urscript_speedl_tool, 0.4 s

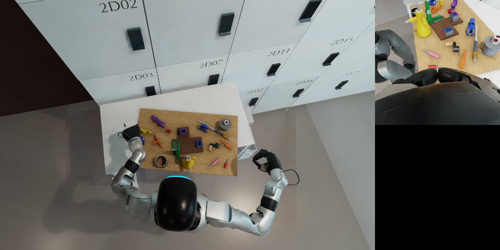R 316 1025 225, -79 58 22, 31 7 95, 0, tips -25 84 130, -23 89 123, -55 42 57. L -221 1119 363, 35 93 7, -25 2 97, 50, tips 30 52 129, 34 113 128, 56 43 50. Camera 1181, 1 93 36, 100 -1 0

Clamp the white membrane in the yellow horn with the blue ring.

speedl(in_tool([0.000, 0.000, 0.000, 0.00, 0.00, 0.00]), a=5) # right
rq_move(255) # right
set_thumb([0.000, 0.000, 0.000]) # right
set_index([0.000, 0.000, 0.000]) # right
set_middle([0.000, 0.000, 0.000]) # right
speedl(in_tool([0.022, 0.005, 0.015, -0.07, -0.02, -0.14]), a=5) # left
rq_move(103) # left
set_thumb([0.000, 0.000, 0.000]) # left
set_index([0.000, 0.000, 0.000]) # left
set_middle([0.000, 0.000, 0.000]) # left
